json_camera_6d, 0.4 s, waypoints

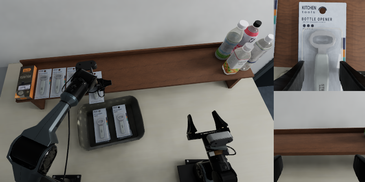R 261 102 695, -17 -88 44, 98 -13 12, 100. L -193 -19 805, -7 8 99, 99 -15 8, 46. Camera 902, 2 -45 -89
{"right": {"position": [0.261, 0.102, 0.695], "rotation": [0.051, -0.454, -0.889, 0.984, -0.130, 0.123], "gripper": 0.100}, "left": {"position": [-0.193, -0.019, 0.805], "rotation": [-0.156, -0.986, 0.067, 0.985, -0.150, 0.084], "gripper": 0.046}}

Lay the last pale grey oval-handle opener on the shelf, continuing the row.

{"right": {"position": [0.261, 0.102, 0.695], "rotation": [0.050, -0.454, -0.890, 0.984, -0.131, 0.122], "gripper": 0.100}, "left": {"position": [-0.225, -0.055, 0.819], "rotation": [-0.132, -0.989, 0.061, 0.989, -0.127, 0.072], "gripper": 0.039}}
